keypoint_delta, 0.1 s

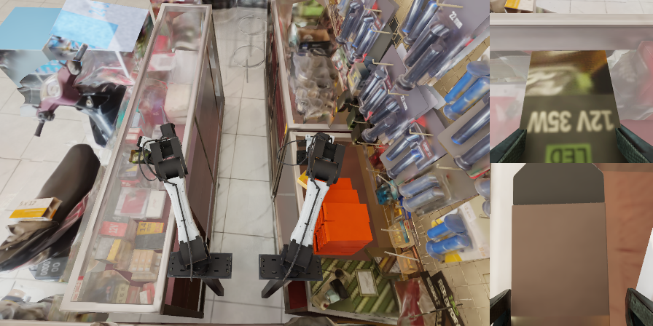R 315 1096 673, -1 87 49, 100 0 1, 78. L -437 1041 641, -85 52 4, 4 -1 100, 52. Camera 1119, 1 86 51, 100 -2 0

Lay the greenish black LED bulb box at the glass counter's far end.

R499502500505499501495499501 L500502499503501538500501460
